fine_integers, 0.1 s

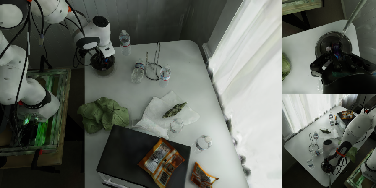R 308 279 85, -15 14 -98, 25 96 10, 27. Camera 486 -444 1005, 4 45 -89, 100 -7 1
30779,27871,8529,-3708,-29501,-1765,2719

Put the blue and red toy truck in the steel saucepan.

31714,29204,7006,-3919,-29548,-1915,41
